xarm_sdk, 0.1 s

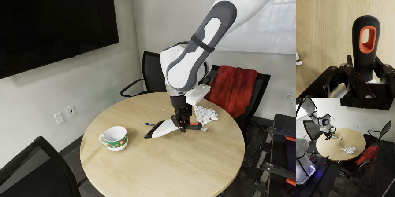R 513 44 167, -20 1 -98, 8 100 -1, 39. Camera 296 573 640, 53 -69 -49, -82 -56 -10
arm.set_servo_cartesian([513.0, 43.8, 167.1, -179.7, -11.4, 175.2])
arm.set_gripper_position(383)

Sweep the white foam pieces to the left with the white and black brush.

arm.set_servo_cartesian([514.2, 45.5, 169.5, -179.9, -11.9, 175.0])
arm.set_gripper_position(3)
